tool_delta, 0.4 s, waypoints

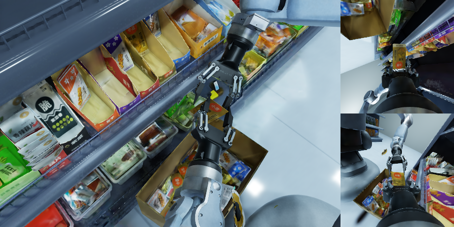R 96 590 386, -43 57 -70, -90 -32 29, 70. L 118 553 374, 26 9 96, -86 -43 27, 56. Camera 1179, 0 85 53, 100 0 0

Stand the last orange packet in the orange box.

R500498464500500500501 L502503500500500499494
